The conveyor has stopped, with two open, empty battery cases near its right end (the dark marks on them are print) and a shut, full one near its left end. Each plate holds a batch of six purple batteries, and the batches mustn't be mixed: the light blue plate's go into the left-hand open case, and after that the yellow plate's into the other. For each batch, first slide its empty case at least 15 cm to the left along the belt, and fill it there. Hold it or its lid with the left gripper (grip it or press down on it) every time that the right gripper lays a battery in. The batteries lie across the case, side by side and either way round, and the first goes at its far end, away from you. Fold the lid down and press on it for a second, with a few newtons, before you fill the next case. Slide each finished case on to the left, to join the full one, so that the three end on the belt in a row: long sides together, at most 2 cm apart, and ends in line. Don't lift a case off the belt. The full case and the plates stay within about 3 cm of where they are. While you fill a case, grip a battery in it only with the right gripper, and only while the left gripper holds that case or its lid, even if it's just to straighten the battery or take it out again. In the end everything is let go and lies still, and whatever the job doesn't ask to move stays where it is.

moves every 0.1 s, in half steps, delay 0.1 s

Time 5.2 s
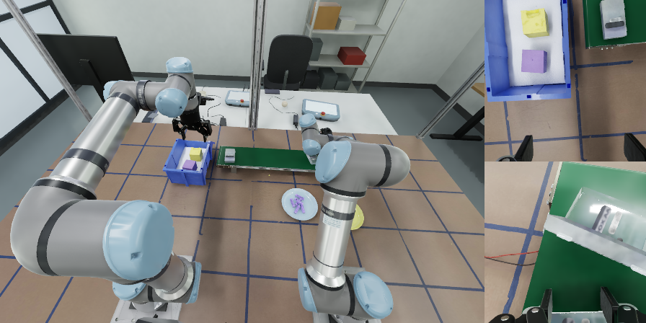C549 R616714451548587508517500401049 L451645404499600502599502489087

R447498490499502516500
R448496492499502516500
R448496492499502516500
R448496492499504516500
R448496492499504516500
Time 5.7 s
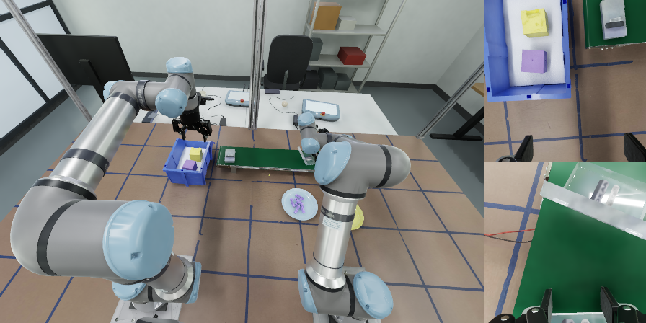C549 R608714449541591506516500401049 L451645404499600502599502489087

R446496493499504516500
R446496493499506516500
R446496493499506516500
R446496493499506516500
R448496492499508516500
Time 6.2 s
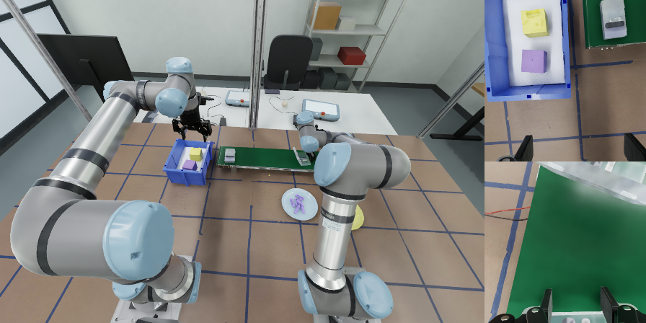C549 R601715447534594504514500401049 L451645404499600502599502489087

R448496492499508516500
R448496492499510516500
R446496493499510516500
R446496493499510516500
R446496495499510516500
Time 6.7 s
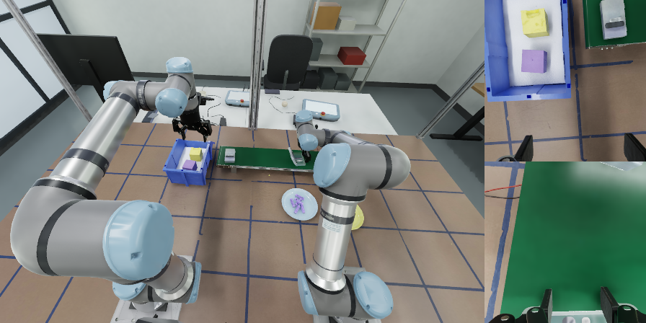C549 R594715446527596502510499400049 L451645404499600502599502489087

R446496495501512516500
R446496495501512516500
R446496495501514516500
R446496495501514516500
R446496497501514516500
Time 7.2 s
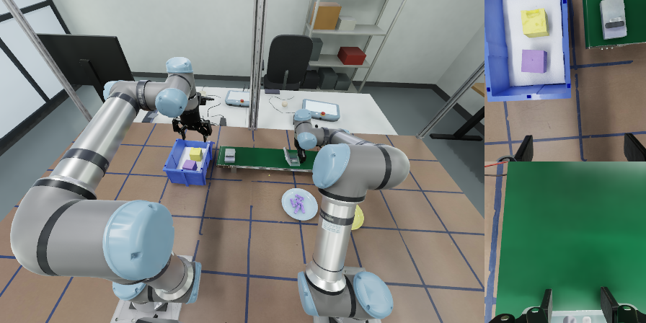C549 R586715445519598500503500400049 L451645404499600502599502489087

R446494497501514516500
R446494499501512516500
R446494499501512514500
R450494500501508512500
R454494502500506510500
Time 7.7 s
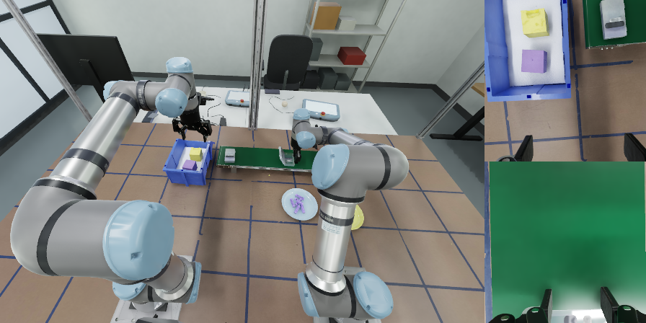C549 R579716444512599499496500400049 L451645404499600502599502489087

R460496502500502506500
R466496502
R474498501500500504500
R480498501
R484498501
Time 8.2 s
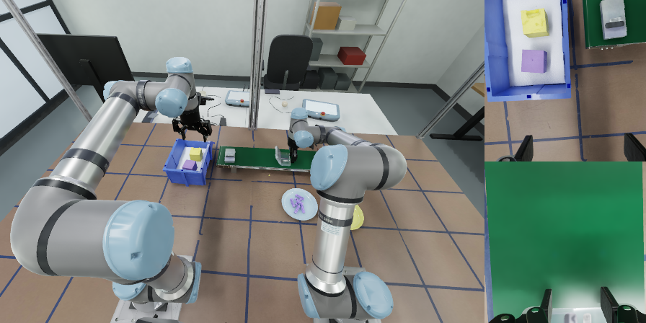C549 R574715445508600499494500400049 L451645404499600502599502489087

R488500501
R496492500
R504484500
R508474500500500504471
R508462502500500504471
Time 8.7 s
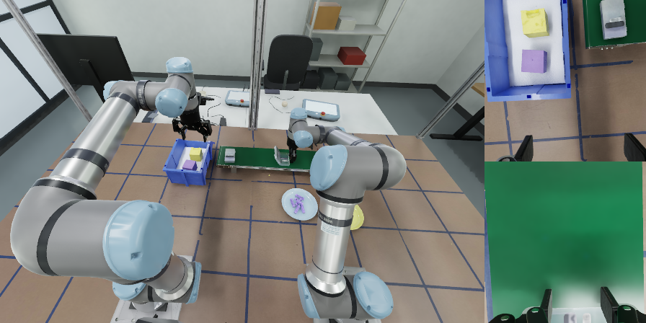C549 R573715444508600499494499400049 L451645404499600502599502489087

R508454502502500510471
R506452502503500514490
R504450502503500518484
R504448502503500520500
R502460500501500516500
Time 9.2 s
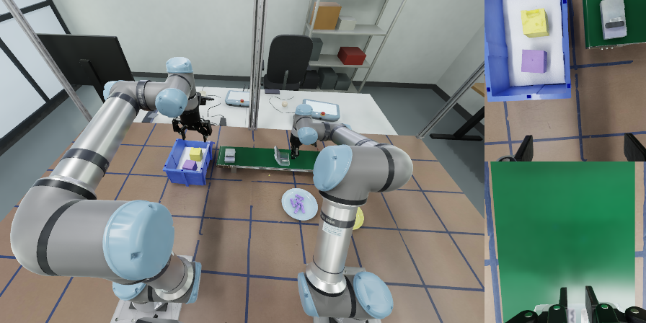C549 R574709444503600499494500400020 L451645404499600502599502489087

R500470502501500512500
R500480502500500508500
R498486502
R498490502
R498492500
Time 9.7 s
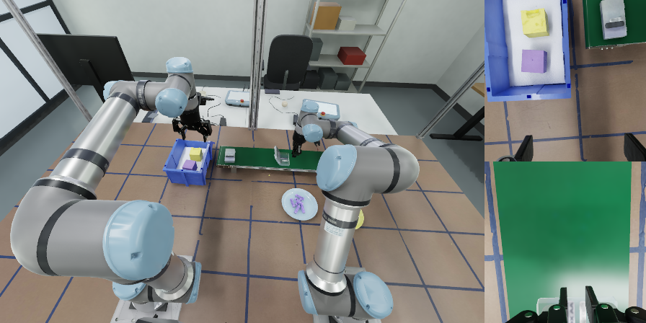C549 R575706444497600499494499400020 L451645404499600502599502489087

R498494500
R498496500
hold
hold
hold
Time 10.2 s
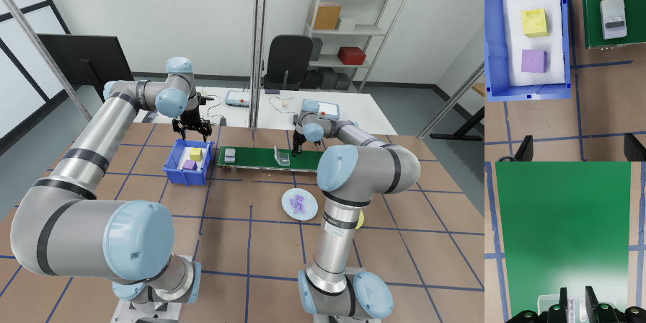C549 R574705445496600500494500400020 L451645404499600502599502489087

hold
R502502492500502498500
R502504468500512498500
R505506430500524498500
R509510385498540498500
R513518341498554496500
R515526305498566496500
R515534275498576496500
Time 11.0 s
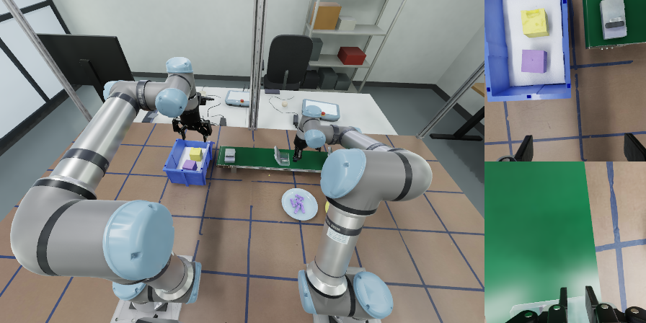C549 R575706433497600500480499402020 L451645404499600502599502489087

R513542259498578496500
R511550255498578496500
R509552269500572496500
R507550299500562496500
R505540346500548496500
